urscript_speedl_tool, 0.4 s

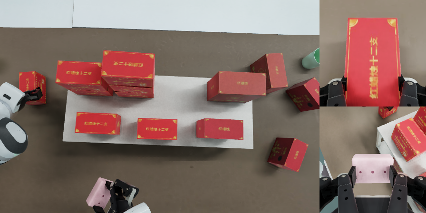R -121 518 -144, -54 79 30, 48 0 87, 54. L -494 821 175, -5 86 50, 100 0 10, 58. Camera 876, 3 99 14, 100 -3 0

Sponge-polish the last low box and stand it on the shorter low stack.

speedl(in_tool([0.000, 0.000, 0.000, 0.00, 0.00, 0.00]), a=5) # right
rq_move(213) # right
speedl(in_tool([0.009, 0.045, -0.224, -0.65, -0.08, 0.04]), a=5) # left
rq_move(204) # left
